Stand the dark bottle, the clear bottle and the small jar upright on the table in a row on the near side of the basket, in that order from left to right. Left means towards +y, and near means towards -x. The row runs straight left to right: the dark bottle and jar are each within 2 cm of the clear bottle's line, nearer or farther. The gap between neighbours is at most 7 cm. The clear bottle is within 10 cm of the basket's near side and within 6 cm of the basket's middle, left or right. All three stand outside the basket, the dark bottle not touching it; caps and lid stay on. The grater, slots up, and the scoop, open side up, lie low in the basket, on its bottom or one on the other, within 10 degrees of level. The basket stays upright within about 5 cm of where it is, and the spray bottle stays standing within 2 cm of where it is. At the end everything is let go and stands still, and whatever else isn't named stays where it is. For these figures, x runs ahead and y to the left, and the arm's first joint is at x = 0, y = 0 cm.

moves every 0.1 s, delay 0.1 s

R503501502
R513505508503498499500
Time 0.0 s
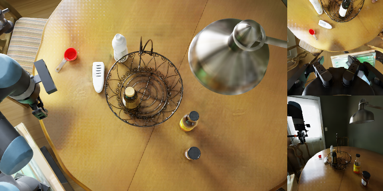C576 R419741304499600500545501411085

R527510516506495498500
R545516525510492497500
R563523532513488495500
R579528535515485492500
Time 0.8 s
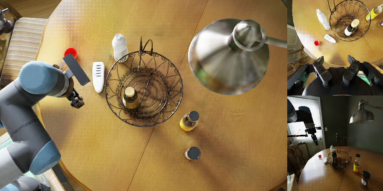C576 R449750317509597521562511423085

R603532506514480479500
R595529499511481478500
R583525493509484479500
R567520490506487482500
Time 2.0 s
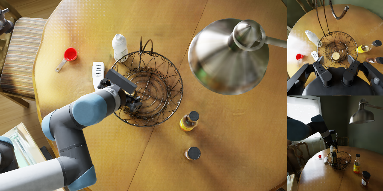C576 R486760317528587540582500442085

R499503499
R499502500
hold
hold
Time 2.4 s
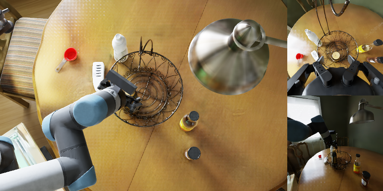C576 R486761317528587540582500442085

hold
hold
R503503503501500499476
R506506507501500499476
R507512508501500499476
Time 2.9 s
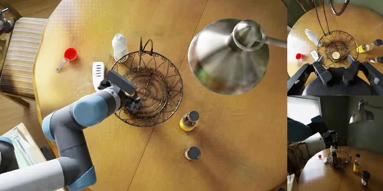C576 R486761317528587540582500442085

R506516508
R504514506500500500487
R502515504
R501516503
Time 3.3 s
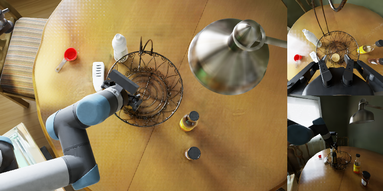C576 R488764319529587540582500442061

R500515502
R500515502
R500514502
R500511501
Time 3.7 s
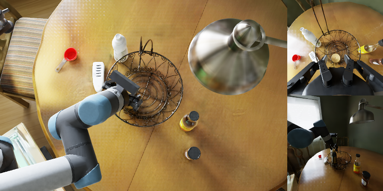C576 R488768319528587540581500442061

R500509501500500500460
R499508501500500499460
R499505501500500499460
R499504501
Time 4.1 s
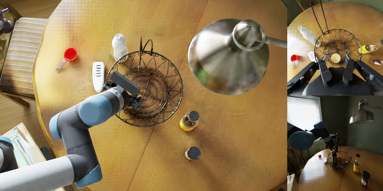C576 R488770319529587540581500442050

R499502501500500500460
R499501501500500500465
R501495500500500500470
R502489500500500500470
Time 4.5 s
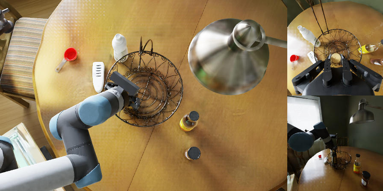C576 R488770319529587540581500442030

R503484500500500500470
R505479500
R506479500
R507482500
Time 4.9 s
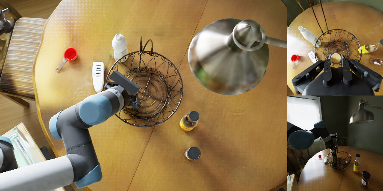C576 R488768319528587540581500442030

R506486500
R505489500
R504491500
R503492500
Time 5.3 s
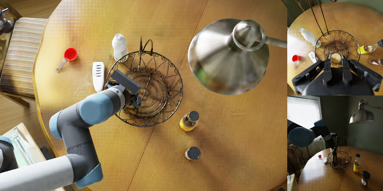C576 R489766319528587540581500442030

R503493500
R502495500
R501497500
hold
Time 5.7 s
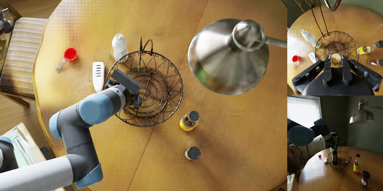C576 R490764319529587540581500442030

hold
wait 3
R498495499
R493479497
R484455493
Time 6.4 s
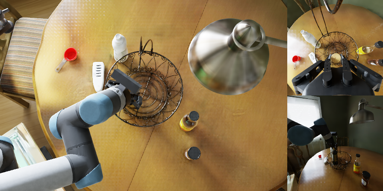C576 R489763319529587540581500442030

R472430488
R459409482
R446398478
R437397475
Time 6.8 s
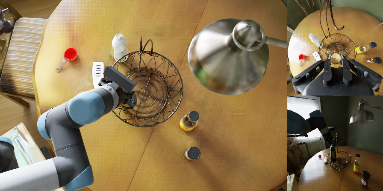C576 R483746316529587540581500442030

R436408475
R445429478
R461453485
R476472490
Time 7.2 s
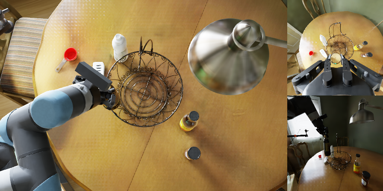C576 R468726311529587540581500442030

R488485495
R494493497
R498496499
R499498500
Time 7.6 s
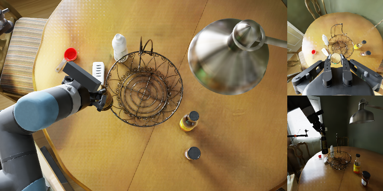C576 R465722309529587540581500442030

hold
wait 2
R499507496
R497524485499498501490
R492548471499496501490
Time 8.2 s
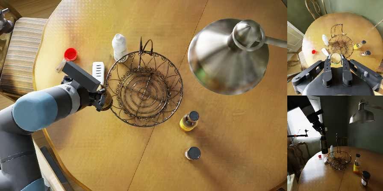C576 R465722309529587540581500442030

R485575457498493501490
R478598448499492501490
R471613446500491501490
R476591458500493501490
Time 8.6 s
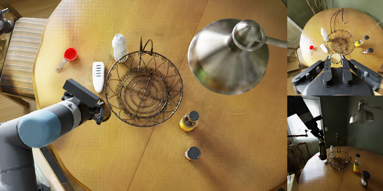C576 R462740298526587541585499447030

R474590464501493500490
R475581471501494500490
R479568478501495499490
R484550485501496499490
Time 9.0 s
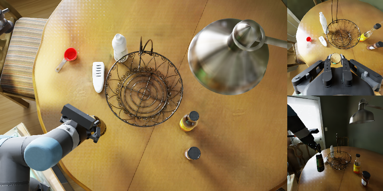C576 R456761290524587543587500451030

R490532491
R494518496
R497510498
R498506499
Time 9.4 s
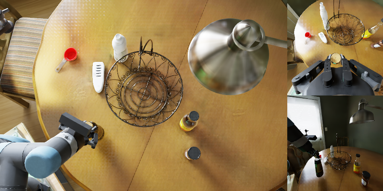C576 R453767288524587544588499453030

R498505500
R499504500
R499503500
hold
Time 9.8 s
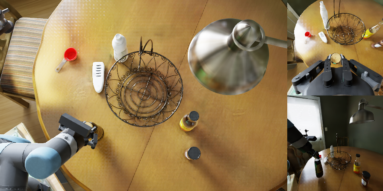C576 R453769287524587544589499454030

hold
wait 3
R503504502
R505509504
R506511504
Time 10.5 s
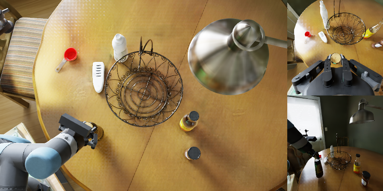C576 R453769288524587544588499453030

R505512504
R503512503
R501509502500500501527
R500507501500500501527
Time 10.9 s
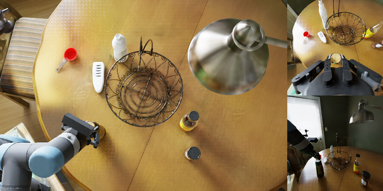C576 R455772288524587544588499453030

R499505501500500501527
R499503500500500501527
R500497500500500500524
R501490501500500500509
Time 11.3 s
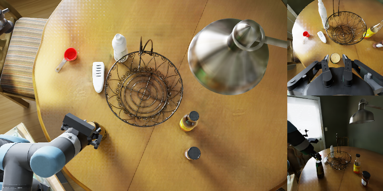C576 R455772288524587544588500453057

R502485501
R503480501
R506478501500500500528
R509477500500500500528
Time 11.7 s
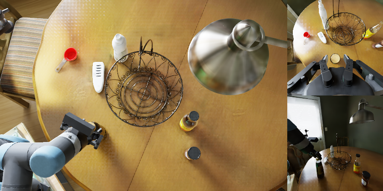C576 R455769289524587544588500453057

R511477500500500500528
R511480500500500500528
R509485500500500500517
R506490500
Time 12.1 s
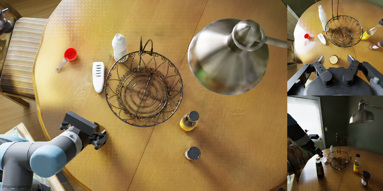C576 R458764289524587544588500453085

R504494500
R502496500
R501498500
hold
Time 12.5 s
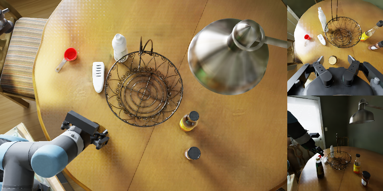C576 R459763289524587544588500453085

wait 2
R498502502499499501500
R495505506497497503500
R489509513493494507500
R483515521489491510500
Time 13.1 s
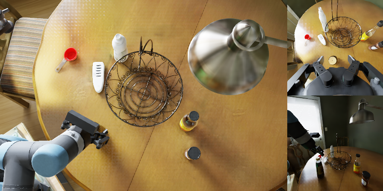C576 R458763289522588543589500454085

R476520529484487512500
R470526537479484513500
R464531544474481513500
R460535549470478511500
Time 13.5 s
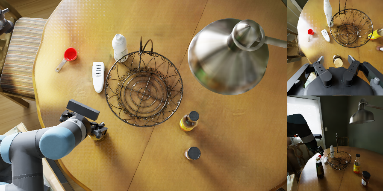C576 R452768297508594532593504464085

R456538553467476508500
R453539555466475503500
R451539555467475499500
R452537553469476496500
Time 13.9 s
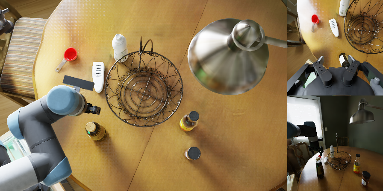C576 R442777309497600506598504482085

R454534548473478494500
R460529541478481493500
R469522531484485494500
R479515520490490495500
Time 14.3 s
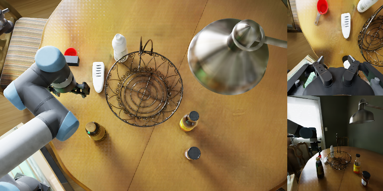C576 R432785320503599484600497499085

R487509511494494497500
R493505506497497498500
R496502503
R498501501
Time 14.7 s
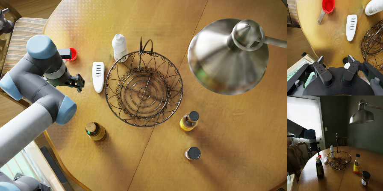C576 R429787323506598480600495504085

hold
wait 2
R505502507
R519509524499499500500
R537520547498498501500
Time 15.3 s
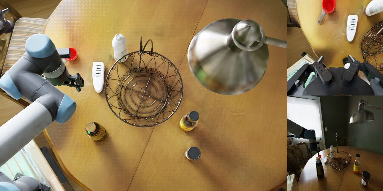C576 R429788324507598479600494505085

R554535568496497501500
R564549581495497501500
R564557582495497501500
R554553568496497501500
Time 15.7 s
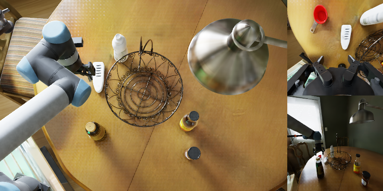C576 R442796340506597476600495507085

R537540547497498500500
R522526528
R512514514
R506507507
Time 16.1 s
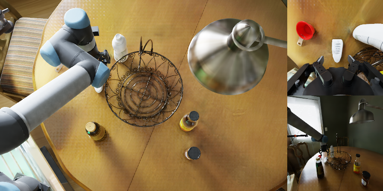C576 R450805351506596474600496509085

R503503503
R502501502
hold
hold
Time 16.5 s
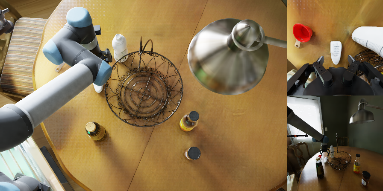C576 R451806352507596474600496509085

hold
hold
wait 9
R501506499501501501486
R503512500501501501486
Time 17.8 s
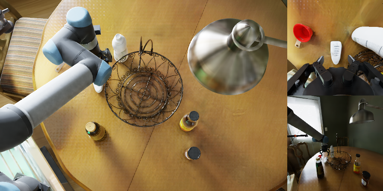C576 R451806352507596474600496509085

R503517500501501501486
R503522500
R503525500
R502527500
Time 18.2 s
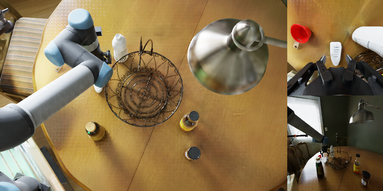C576 R451809352506597475600496508071

R501528500
R501528500
R501523500
R501518500500500501460
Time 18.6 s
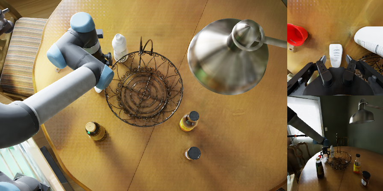C576 R452815352506597475600496508071

R500514500500500501460
R500510500500500501460
R500508499
R500506499499500500460
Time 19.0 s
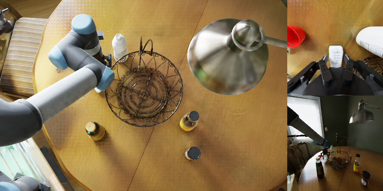C576 R452817352505597475600496508050

R500503499499500500460
R497497499499500500460
R495492499499500500460
R493486499
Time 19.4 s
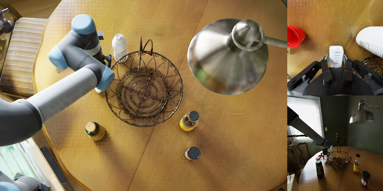C576 R452817352505597475600497508050

R492482500
R489480501
R487480502
R485480503
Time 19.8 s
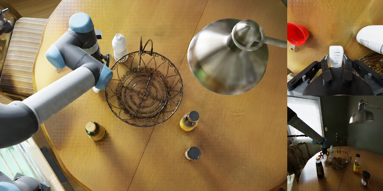C576 R449813351505596474600497508050

R484480504
R483481504
R482481504
R482482504
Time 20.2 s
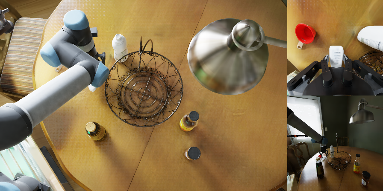C576 R446808351505596474600497508050

R487486503
R491490503
R495494503
R497497502
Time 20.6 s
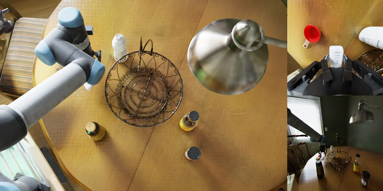C576 R443806352505596474600497508050

R498498502
R499499502
R500499502
hold
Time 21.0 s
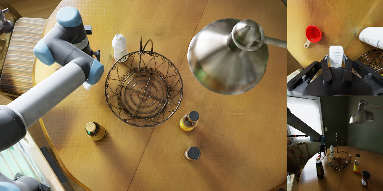C576 R442805352505596474600497508050

hold
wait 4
R501496497500499500490
R505483491501495501490
R509464480501490501490
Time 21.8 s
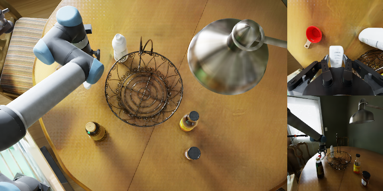C576 R442804352506597475600496508050

R513444467501484501490
R515425453501479501490
R514413440501475500490
R511407429500472500490
